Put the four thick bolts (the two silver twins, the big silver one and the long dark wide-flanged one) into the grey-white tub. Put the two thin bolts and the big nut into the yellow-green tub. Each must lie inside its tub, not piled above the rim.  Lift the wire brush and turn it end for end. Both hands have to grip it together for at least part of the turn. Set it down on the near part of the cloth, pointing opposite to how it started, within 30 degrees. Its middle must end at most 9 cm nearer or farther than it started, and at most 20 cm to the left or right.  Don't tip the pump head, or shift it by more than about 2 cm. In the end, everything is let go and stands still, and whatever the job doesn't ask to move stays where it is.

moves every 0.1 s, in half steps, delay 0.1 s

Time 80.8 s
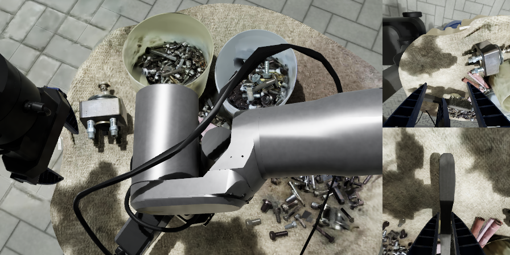C569 R496676284499600501419499558020e554579274 L455659299520598497521499598070e386575271

R507496486500464500490
R505496487500464500490
R506496488500464500490
R508498488500462500490
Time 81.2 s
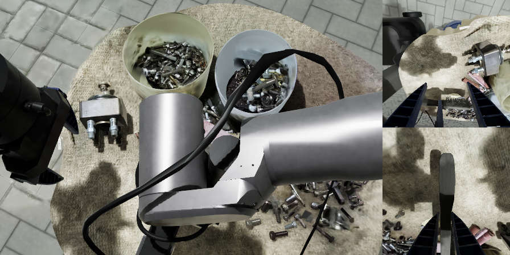C569 R497676281499600500406499535020e556579273 L455659299520598497521499598070e386575271

R507498486500462502490
R507498484500464502490
R507498484500464500490 L521500493500516500500
R507498486500464500490 L544502486500532500500
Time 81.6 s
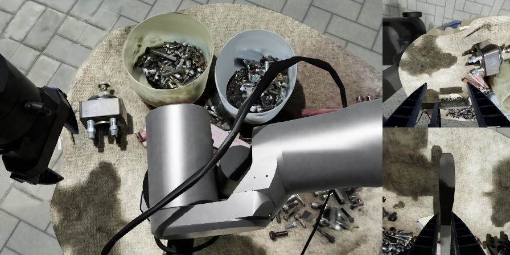C569 R499675278499600500400499503020e559578273 L456659298520598496525499597070e387575273

R507498486500464500490 L558502483500538498500
R505496487500464500490 L558504485500538498500
R505496487500464500490 L558504485500538500500
R505498487500464502490 L558502483500538500500
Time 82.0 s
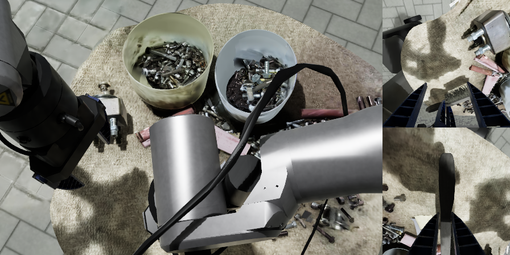C569 R501674276500600500402500479020e560577272 L466660295519598490548499588070e394577280

R507498486500462502490 L558502483500538500500
R507498484498462500490 L558504485500538500500
R507498486498464500490 L558506485500538500500e558526540
R507498486500466500490 L556506483500538500500e557528536
